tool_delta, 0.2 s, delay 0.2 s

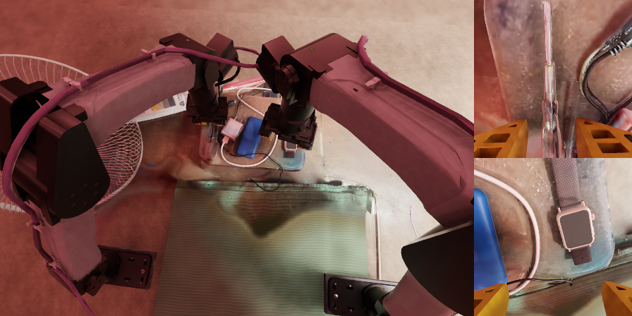R 102 471 177, 4 100 -4, 94 -5 -33, 64. L -85 529 253, 0 100 0, 100 0 -7, 30. Camera 544, -3 96 26, 100 3 0

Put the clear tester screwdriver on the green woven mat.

R501489486505502505501 L497498502501499500499
